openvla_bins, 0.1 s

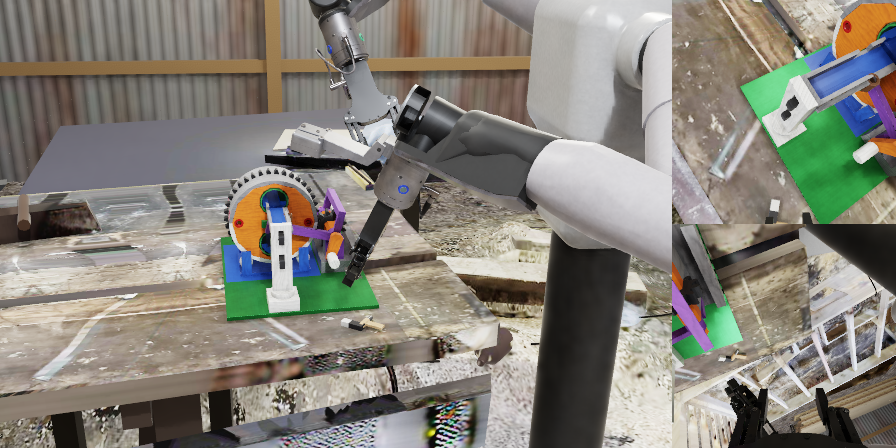R 75 -125 1193, 35 93 -10, 93 -35 -7, 45. L 24 66 1076, -35 75 57, 33 -47 82, 27. Camera 531, 0 -93 -36

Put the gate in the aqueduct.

128 128 128 128 128 128 167 128 129 129 120 137 120 99
